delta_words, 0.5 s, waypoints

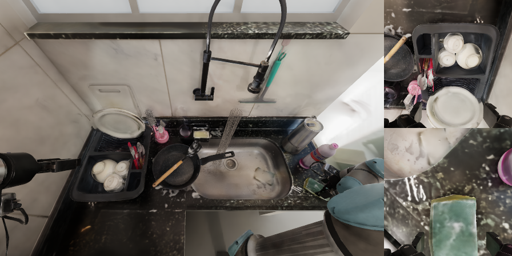R 682 830 187, -1 100 0, 72 1 70, 87. L -397 439 177, 2 87 48, -100 2 -1, 88. Camera 866, 0 82 57, 100 0 0

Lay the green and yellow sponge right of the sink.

R up 154 near 54 tipaway 0 open 1
